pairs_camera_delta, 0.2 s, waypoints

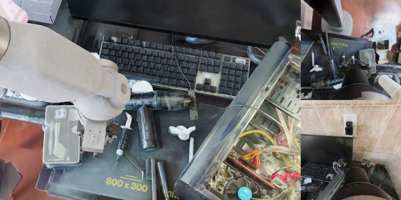R 375 -172 825, 4 -47 88, 100 4 -3, 102. L -132 109 936, -13 42 90, -99 -12 -9, 17. Camera 975, 0 -40 -91

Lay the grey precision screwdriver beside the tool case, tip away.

L: position x=-16 y=+34 z=+45 rotation rx=-0.8 ry=+1.7 rz=+5.3 grip=-17
